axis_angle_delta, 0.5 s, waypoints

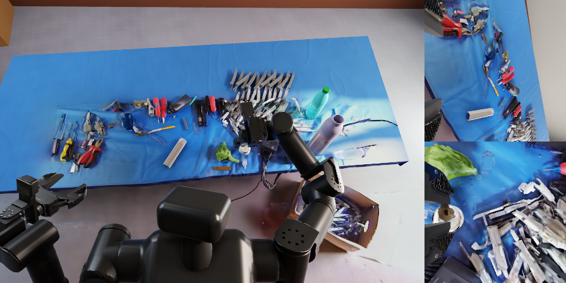R 496 -174 68, 25 5 -97, 17 -99 -1, 26. L 271 438 253, 76 -31 -57, -38 -93 0, 82. Camera -39 -32 1178, 44 0 -90, 0 -100 0

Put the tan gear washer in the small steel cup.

right position: -0.3 -1.0 -2.1; rotation: -0.54 -0.80 0.27 0.9; gripper: 1.9
left gripper: 8.2
